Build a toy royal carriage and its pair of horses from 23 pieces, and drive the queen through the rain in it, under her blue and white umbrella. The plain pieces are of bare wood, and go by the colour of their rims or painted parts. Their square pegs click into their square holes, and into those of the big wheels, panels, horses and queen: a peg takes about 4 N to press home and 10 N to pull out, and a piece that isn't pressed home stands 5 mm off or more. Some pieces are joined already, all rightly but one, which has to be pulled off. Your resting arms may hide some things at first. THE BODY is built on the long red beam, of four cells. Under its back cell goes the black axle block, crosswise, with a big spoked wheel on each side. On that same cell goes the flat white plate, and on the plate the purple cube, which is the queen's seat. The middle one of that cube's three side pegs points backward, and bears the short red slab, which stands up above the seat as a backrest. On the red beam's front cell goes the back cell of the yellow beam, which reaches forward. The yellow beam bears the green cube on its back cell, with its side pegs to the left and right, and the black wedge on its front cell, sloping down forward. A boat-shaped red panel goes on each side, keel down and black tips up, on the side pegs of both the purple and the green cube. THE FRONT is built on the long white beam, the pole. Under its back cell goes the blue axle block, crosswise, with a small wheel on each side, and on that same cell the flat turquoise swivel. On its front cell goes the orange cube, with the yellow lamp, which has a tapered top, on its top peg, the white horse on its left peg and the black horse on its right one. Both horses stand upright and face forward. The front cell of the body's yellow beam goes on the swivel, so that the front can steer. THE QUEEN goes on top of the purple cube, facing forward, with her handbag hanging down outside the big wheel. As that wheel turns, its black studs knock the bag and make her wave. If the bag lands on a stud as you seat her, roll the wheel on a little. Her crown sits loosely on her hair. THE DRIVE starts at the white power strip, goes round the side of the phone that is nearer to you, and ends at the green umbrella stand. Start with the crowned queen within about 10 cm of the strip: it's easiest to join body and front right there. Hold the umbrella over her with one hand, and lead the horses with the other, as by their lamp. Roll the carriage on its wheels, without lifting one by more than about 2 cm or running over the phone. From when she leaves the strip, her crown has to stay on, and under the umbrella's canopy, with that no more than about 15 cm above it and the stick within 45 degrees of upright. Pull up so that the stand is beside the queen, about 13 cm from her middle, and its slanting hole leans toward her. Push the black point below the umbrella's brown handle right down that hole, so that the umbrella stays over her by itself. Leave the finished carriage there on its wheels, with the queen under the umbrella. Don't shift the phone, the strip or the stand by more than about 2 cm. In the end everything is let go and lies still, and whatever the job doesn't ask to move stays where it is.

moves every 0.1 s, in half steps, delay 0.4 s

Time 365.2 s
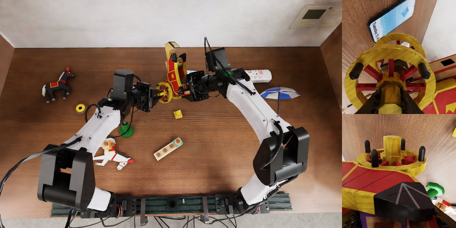C567 R513672351436574524522547414047 L494676350568555548506431572018

R496502499
hold
hold
hold
hold
hold
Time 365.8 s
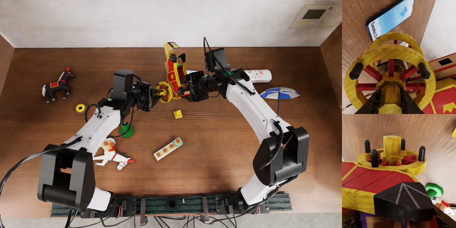C567 R513672351437574524523547415047 L494676351568555548506430571018

L499498502504502501490
L501496502
hold
hold
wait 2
R499500498
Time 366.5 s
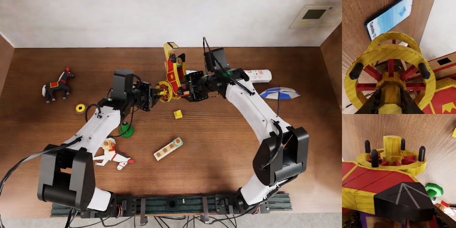C567 R513672351437574524523547415047 L494676351569554548506430571018

R497498497499498502490
R495498496499498504490
R493496496498498506490
R493496494498496506490
R492494493498496508490
R492496493498496506490
R493496496498498506490
R495496496
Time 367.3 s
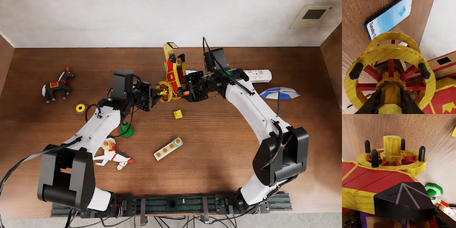C567 R512672350437574523523547415047 L494675351569554548507429570018

R495496496
R495496496
R495496496
R495496496
R495498496
R497498497
R497498497
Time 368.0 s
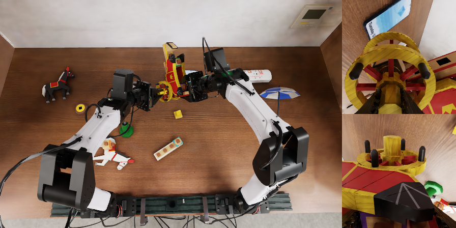C567 R512671350436573523524547415047 L495675351569554549507429570018

R497498497
R497498497
R497498497
R497498497
R497498497
R497500497
R497498497
R499500496
R499500496
R499500498
R500498500
R498498499
R498496499
R496496499
R496496499
R496496499
R496496499
R496496499
R496496499
R496496499
R496496499
R496498499
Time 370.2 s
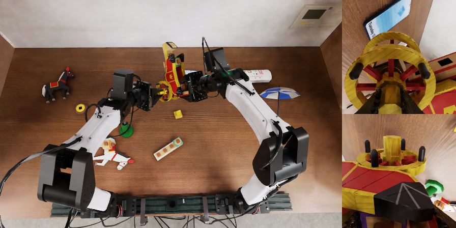C567 R512671350435573523523547415047 L495675351569554549507429570018

R497498497
R497498497
R497498497
R497498497
R497498497
hold
R498498499
R498500499
R496498499
R496498499
R495498496499498504490
R495496496
R495498496
R495498496
R495496496
R495498496
R495498496
R495498496
R495498496
R495498496
R495498496
R495498496
R495498496
R495498496
R495498496
R495498496 L500502500
R495498496
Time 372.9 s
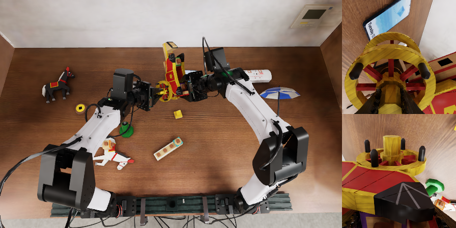C567 R511671350435573522523547414047 L494675351568554549507429570018

R495498496 L498502499499498502490
R495498496 L498504499
R497498497 L498504499
R497500497 L498504499
R497500497 L498504499
R497500497
R497500497
R504504501
R506506502
R506506502
R506506502
R506506502
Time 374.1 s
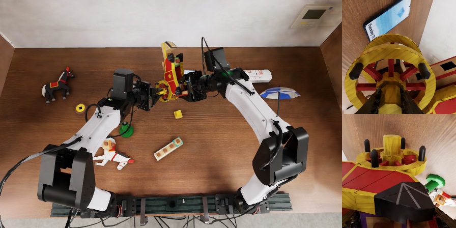C567 R510670349432571521523547414047 L494675351568554549507429570018

R506506502
R506506502
R506506502
R498500499500500500490
R493496496499498504490 L502502499
R493494496
R490492493500496506490 L502504499
R486490492500494508490 L502504499500502500490
R483488489499494510490 L502504499
R481484488499492512490 L505506497
R477482485498490514490 L505506497
R474480482498490514490 L506508495
R474480482498490514490 L506506495
R476480482498490514490 L506508495
R476480482498490514490 L506508495
R476480482498490514490 L506508495
R476480482498490514490 L506508495
R476480482498490514490 L506508495
R474480482498490514490 L506508495
R477480481498490514490 L506508495
R477482481496490513490 L506508493
R477482481496490513490 L506508493
R477482481496490513490 L506508493
R477482481496490513490 L506508493
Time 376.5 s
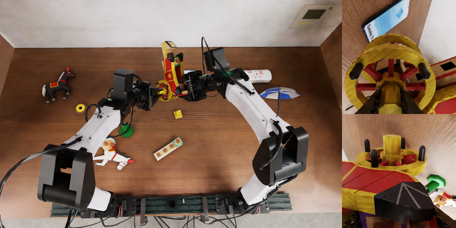C567 R510670350432570521522547415047 L494675352568554550506428569018

R477482481496490513490 L506508493
R482486484497492512490 L506506495496502499533
R487488488498494508490 L503504497498502499533
R490494493498496506490 L503504497498502499523
R501500498501500498490 L500500500
R504504501501502496490 L500500500500500500500
R507504504 L499498502
R505504504
R505504504
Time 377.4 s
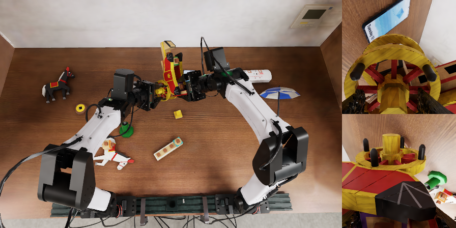C567 R509669349430569520522547415047 L494675352568554550506428569049

R505504504
R505504504
R505504504
R505504504
R505504504
R505504504
R505504504
R505504504
R505504504
R505504504
R505504504
R505504504 L483486489
R505504504 L463472477499500502500
R505502504 L440466463503502509500
R508502507 L428454462514506517500
R517504513502508494490 L438454471520508516500
R544510521513506483490 L438470476524510526500
R565512521522502473490 L438484476525514535500
R578510519531496467490 L431494471525516543500
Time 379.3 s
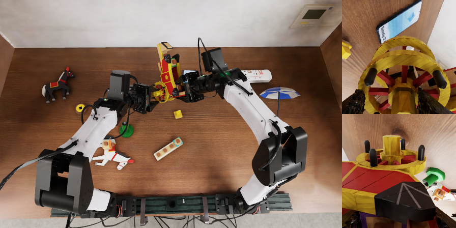C567 R506669347429568517525547415047 L490676347565560546509434574050

R590506520536496463490 L427500472528518548500
R590500512539490461490 L426502474527520550500
R588498505539486459490 L427506470525522551500
R587500501537486459490 L429512466520524552500
R590506499533486458490 L429514464518526551500
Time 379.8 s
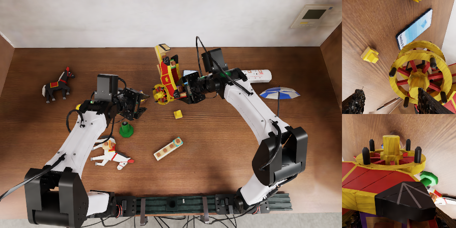C567 R509670347432571518533551421047 L480676339558569543527434571050

R590508498531484457490 L428512462516528551500
R593506496532484455490 L428512460514528550500
R592506494530482455490 L430512461512530550500
R592504492528482454490 L433512459509532547500
R592506492526482454490 L433512457507534546500
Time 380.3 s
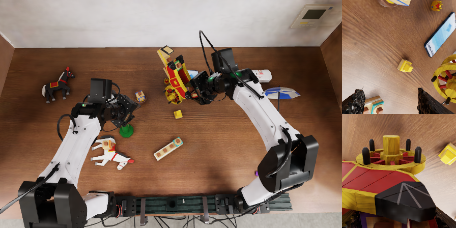C567 R520669347442577525552559438047 L470680332544581538555442560050

R593508488524482453490 L434510455505534545500
R594508486522482452490 L434506454503536545500
R594508484520482452490 L437506452502536542500
R592506484519480451490 L437506452500538542500
R594508480517480451490 L438506450496538541500
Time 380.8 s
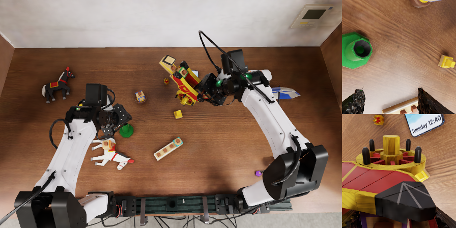C567 R530670346454583531573556459047 L461684323529591530579460546050

R594508480515480450490 L439504453495540538500
R595508476512480451490 L441502453496540536500
R595510474510480451490 L445500459497536532500
R593510473510478451490 L451498462498532529500
R592510471508478450490 L461498476500520521500
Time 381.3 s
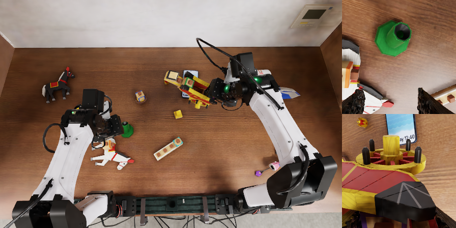C567 R541670343467588535589542481047 L453687312514597519594481527050

R591510468506478450490 L471498485502510513500
R591510466503478449490 L478498489503504509500
R592510465500478450490 L482498490504500507500
R592512465500478450490 L484498491505498506500
R592512463498478449490 L484496491505498506500
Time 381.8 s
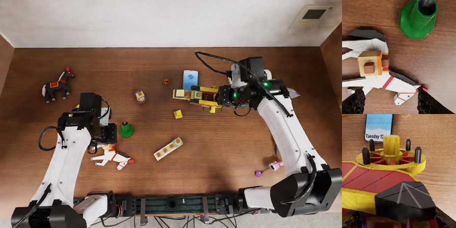C567 R552670339479590537598521502047 L447687306503599513600496507050

R590512458496478449490 L486496492505498506500
R590512458494478450490 L486496492505498506500
R588514455492478450490 L486496492505498506500
R588516455492478450490 L486496492505498504500
R588518451488478450490 L486496492505498504500
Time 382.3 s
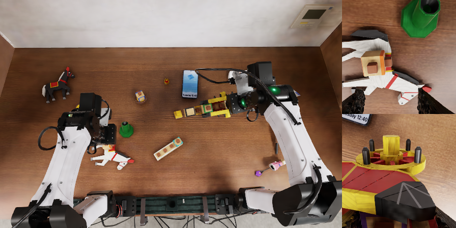C567 R562670334493592538597498524047 L446688306502599512600497505050

R586518450488478450490 L486496492
R584522450486478450490 L486496492
R584524448484478449490 L486496492
R584532448483478451490 L486496492503498503500
R584538448481478451490 L488496492503498503500
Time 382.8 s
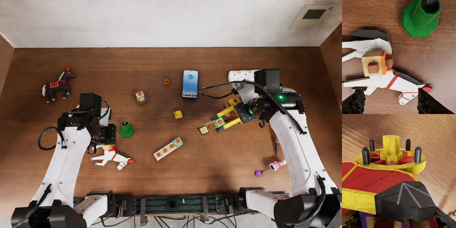C567 R572672329505593537587478544047 L446687306502599512600497505050

R572548454483486458490 L492496493
R561552462487492465490 L491498495
R553550468490500472490 L491498495
R549538467490506476490 L491498495
R544532471492510479490 L491498495
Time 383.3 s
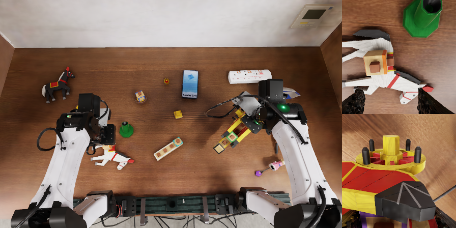C567 R580678322517592534568464564047 L445687306502599513600498505050

R543528475493512481490 L491498495
R542526477492514483490 L491498495
R541526475492514483490 L493498496
R540522476492514483490 L495500496
R541526475492514483490
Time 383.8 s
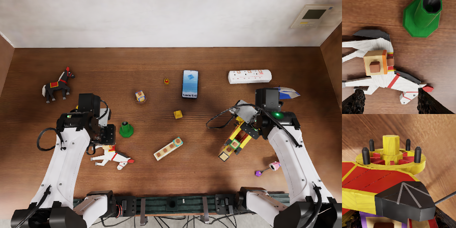C567 R582684321520592534562461568047 L445687305502599513600498505050

R540526476492514483490
R541526475492514483490
R541520475492516485490
R541516475492516485490
R541514475492516485490
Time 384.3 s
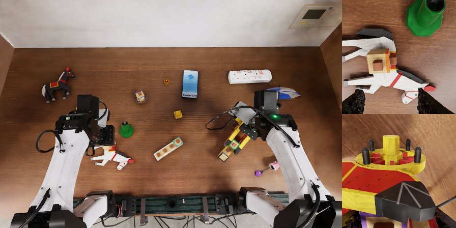C567 R582687321520591535562460568047 L444687305501599514600498505050

R541514475492514485490
R541514475492514485490
R538514476492514485490
R538512476492514485490
R538512476492514485490
R538512476492514485490
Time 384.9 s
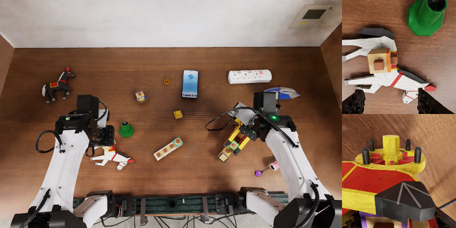C567 R582688321520591535562460568047 L444687305501599514600499506050

R538512476492514485490
R538512476492514485490
R533510479494514486490
R525506485495510488490
R517502491497508491490
R515500492498508493490
R512502493497506495490
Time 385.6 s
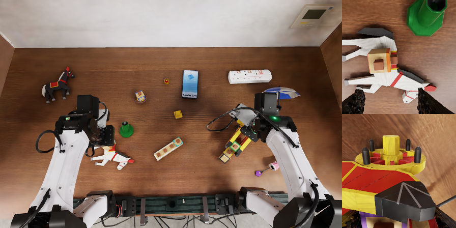C567 R584690319523592533562460567047 L444687305501599514600499506050

R512502493497506495490
R511502493497506495490
R511502493497506495490
R511502493497506495490
R510502495497506495490
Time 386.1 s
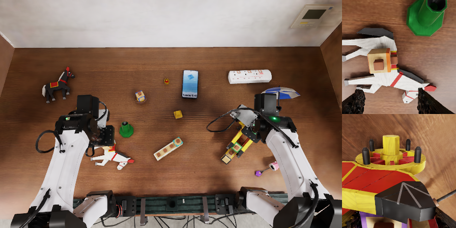C567 R586690319526591532562459567047 L444687305501599514600499506050

R510502495497506495490
R510502495499506496490
R507502496
R507502496
R506502495
R506502495
R506502495
R505500497
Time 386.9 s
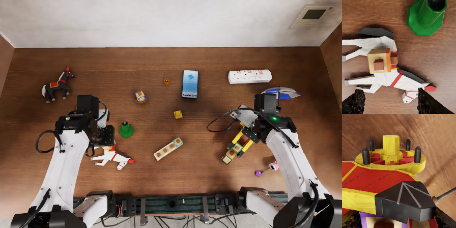C567 R586690318527591531562459566047 L444687305501599514600499506050

R505500497
R505500497
R505500497
R505500497
R505500497
R503502497
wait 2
R501502498500500500521
R500502500500500500521
R500500500500500500518
hold
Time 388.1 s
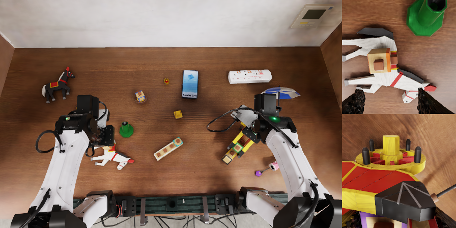C567 R587690318528591531563458565047 L444687305501599514600499506050

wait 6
R495488496504498501500
R490474493509496498500
R482450484518494497500
R475432478524494495500
R476434476524494495500
